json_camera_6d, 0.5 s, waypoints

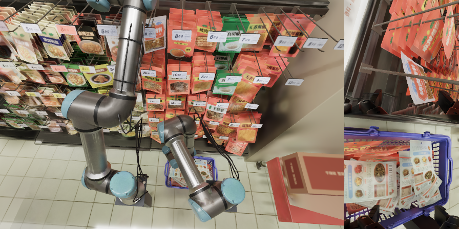R 91 467 1504, 45 64 63, 87 -14 -48, 87. L -137 -504 790, 27 0 96, 13 99 -3, 88. Camera 1941, 2 -53 -85
{"right": {"position": [0.091, 0.467, 1.504], "rotation": [0.215, -0.758, 0.615, 0.866, -0.143, -0.479], "gripper": 0.087}, "left": {"position": [-0.137, -0.504, 0.790], "rotation": [0.954, -0.130, -0.270, 0.126, 0.992, -0.031], "gripper": 0.088}}

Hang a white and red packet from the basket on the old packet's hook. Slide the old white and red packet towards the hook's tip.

{"right": {"position": [0.091, 0.468, 1.504], "rotation": [0.214, -0.758, 0.616, 0.866, -0.145, -0.478], "gripper": 0.087}, "left": {"position": [-0.136, -0.505, 0.801], "rotation": [0.949, -0.160, -0.271, 0.150, 0.987, -0.057], "gripper": 0.088}}
